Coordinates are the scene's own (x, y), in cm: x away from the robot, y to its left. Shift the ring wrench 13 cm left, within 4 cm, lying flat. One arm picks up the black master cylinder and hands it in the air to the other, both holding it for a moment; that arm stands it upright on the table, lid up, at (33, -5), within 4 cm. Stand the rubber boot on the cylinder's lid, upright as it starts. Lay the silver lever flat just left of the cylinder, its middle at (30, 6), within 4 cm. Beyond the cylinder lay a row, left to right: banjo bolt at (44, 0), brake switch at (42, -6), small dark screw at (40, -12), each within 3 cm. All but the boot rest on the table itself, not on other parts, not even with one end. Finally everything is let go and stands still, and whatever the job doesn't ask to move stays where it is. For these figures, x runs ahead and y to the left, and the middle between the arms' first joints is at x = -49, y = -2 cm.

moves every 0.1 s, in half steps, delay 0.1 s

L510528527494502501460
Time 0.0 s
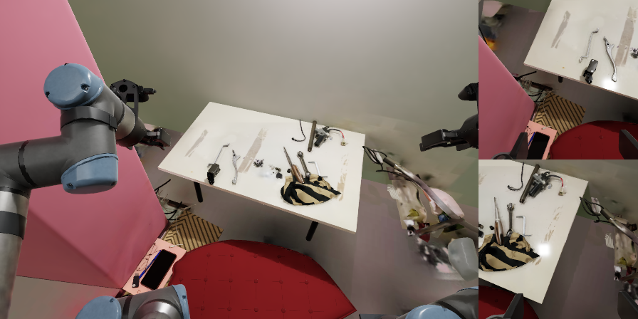C548 R619619363502587549600499498087 L431623372502589546600500494087

L520556552488504502460
L535592586482506501460
L545620611476508502490
L551638626472510502460
L556648635470512502476
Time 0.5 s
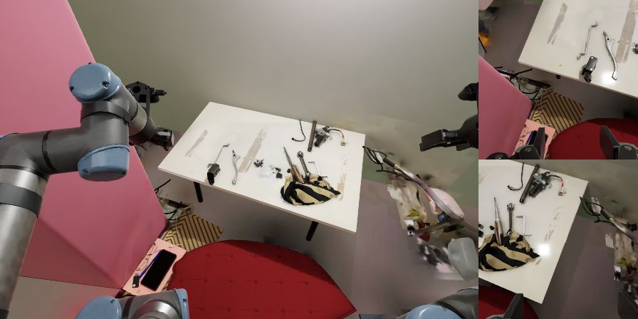C548 R619619363502587549600499498087 L435634382503592539600500492047

L557650641470512504486
L559652643468512505486
L560654645468512505500
L560656645468512505500
L560656645468512505500
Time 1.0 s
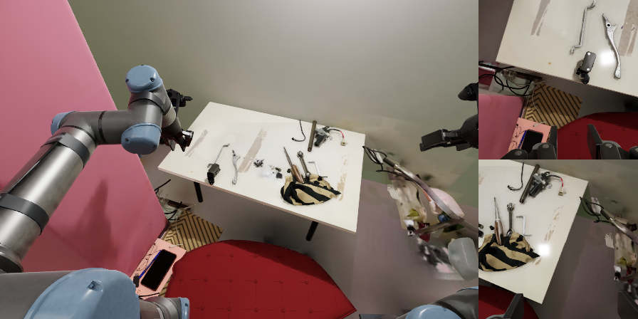C548 R619619363502587549600499498087 L443656403503597523599500486033

L558656645468512505500
L558656645469512507500
L557656643469512507500
L557658643469512507500
L557658643469512507500
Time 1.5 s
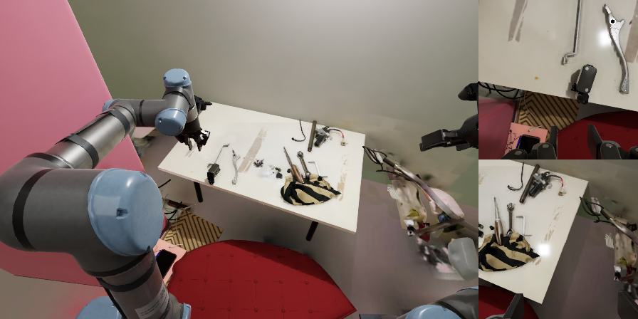C548 R619619363502587549600499498087 L452679425501600507598500480033

L559658643469512507500
L559658643469512507500
L557658641469512509500
L557656641469512509500
L551638624473510508500
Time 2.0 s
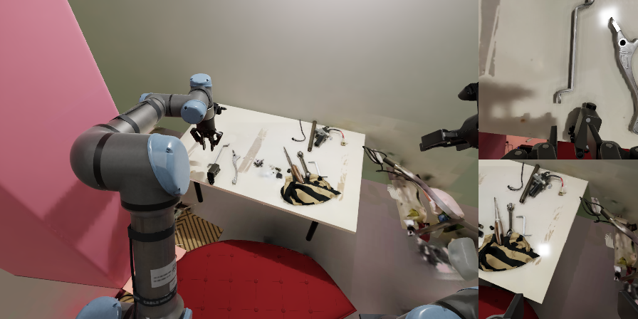C548 R619619363502587549600499498087 L460702447498600490596500474033

L544622607477508507500
L531586574484506504500
L521556545490504503500
L512532525494502501500
L508518511
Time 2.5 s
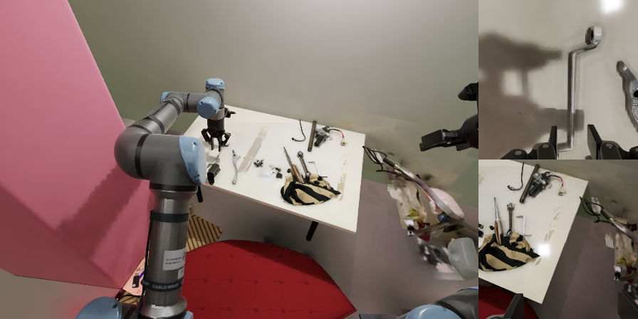C548 R619619363502587549600499498087 L465716460494598481596500470033

L505510505
L502506502
L502504502
hold
hold
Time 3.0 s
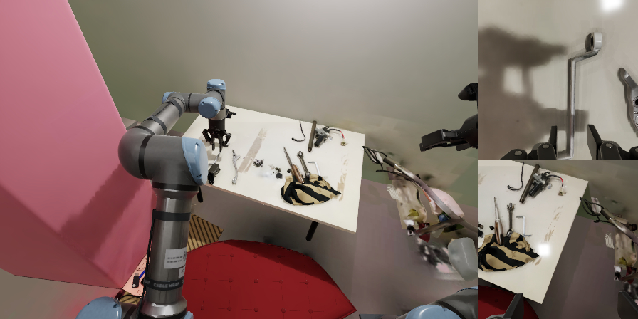C548 R619619363502587549600499498087 L465717461494598480595500470033

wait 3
L502516500
L506534501500502500500
L506546501
L504556501
L502550500
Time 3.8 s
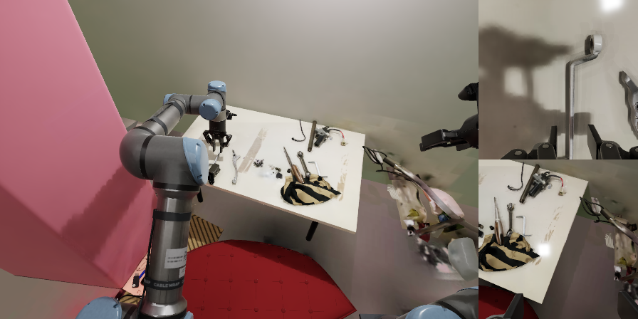C548 R619619363502587549600499498087 L466721461494598480595500470033

L500544500
L500532500500500500467
L500522500500500500467
L500512500500500500467
L500508498
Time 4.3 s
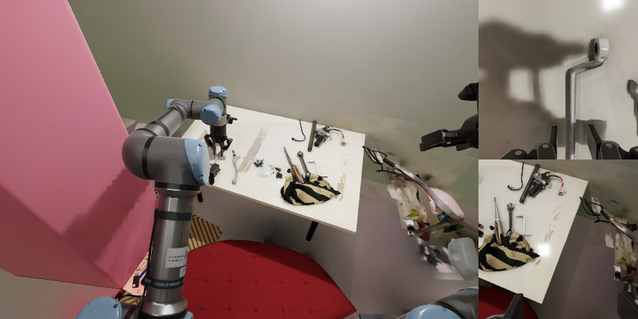C548 R619619363502587549600499498087 L466726461494598481595500469019

L500504498500500502481
L500504498500500502495
L500504498500500500495
L500504498500500500495
hold
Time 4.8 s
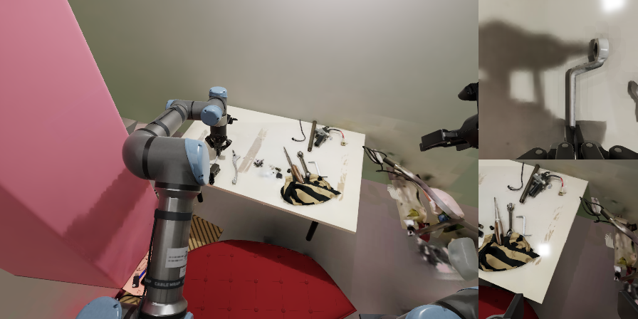C548 R619619363502587549600499498087 L466726461494598481595500469005

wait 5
L500468498498502502495
L500434498498504502495
L451426499501512508495
L404420506506518511495
L354438509508524515495
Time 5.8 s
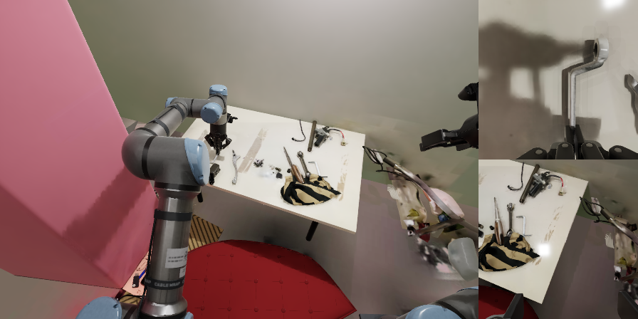C548 R619619363502587549600499498087 L465722461492598481595501467005

L315460509509528517495
L324492510506526515495
L339516507506522513495
L385532505505516509495
L426540503503510506495
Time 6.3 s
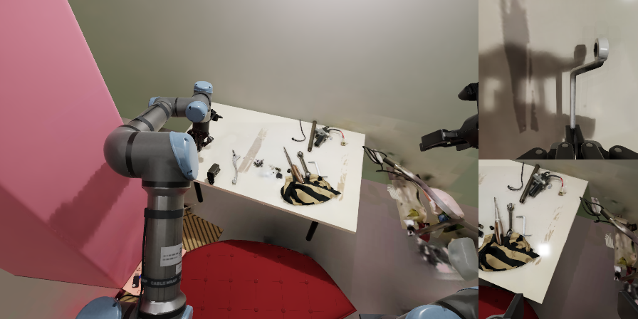C548 R619619363502587549600499498087 L440719462482597486589510455005

L458536502503504504495
L478534503
L488524502
L494518501
L496510501500500500516
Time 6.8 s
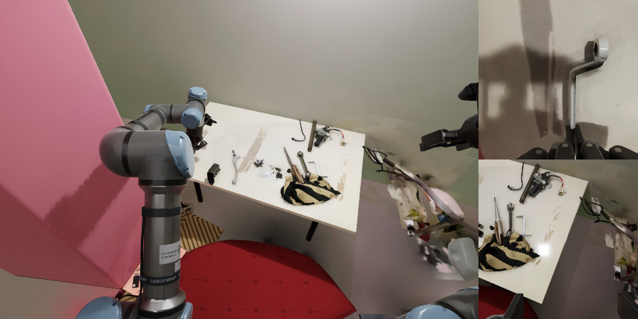C548 R619619363502587549600499498087 L435724462480597487588512453005

L496504501500500500516
L496500501500500500516
L498500500500500500516
L498500500500500500506
hold
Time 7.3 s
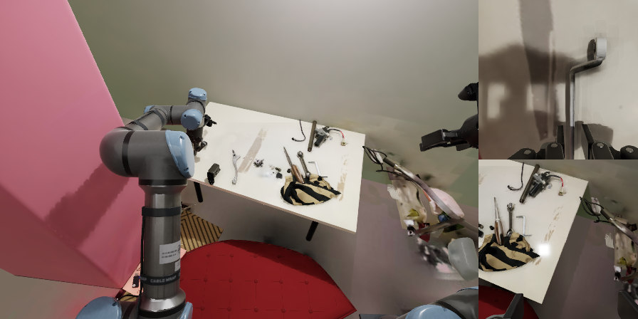C548 R619619363502587549600499498087 L435725462480597487588512453021

hold
L500466500500500502500
L500434500501500504500
L500412500503464508500
L502394502507428509500
L506398497512394510500
L509402495518370510500
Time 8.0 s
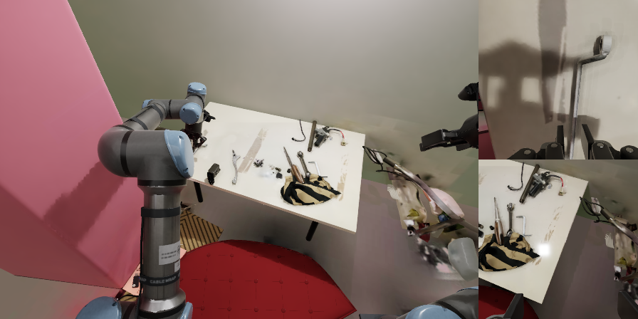C548 R619619363502587549600499498087 L434717462480597485592514464021

L518416483522358509533
L526430472526350510533
L540450458527348506533
L550468444527346502533
L559480437526346498518
